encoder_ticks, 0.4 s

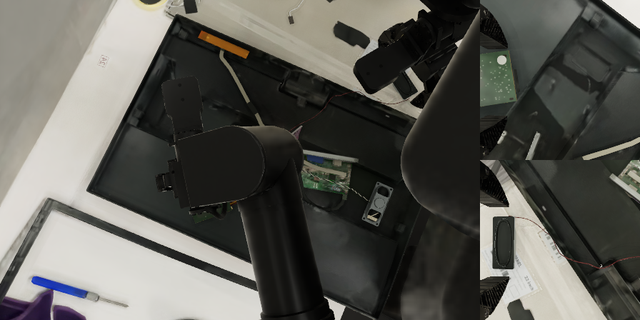R joints 17 -67 43 -136 -46 68 -21, 64 -274 36, 0 1 -100, 83 -56 0, 84. L joints -10 3 -52 -97 -55 89 -60, 297 19 37, 9 -11 -99, -80 -60 0, 81. Camera 178 127 980, 8 -16 -98, -91 -42 0
2241,1281,2535,500,1520,2822,1807,84,1939,2079,1461,949,1421,3060,1364,81

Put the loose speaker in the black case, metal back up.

2228,1298,2559,530,1554,2810,1827,85,1939,2079,1461,949,1421,3060,1364,82
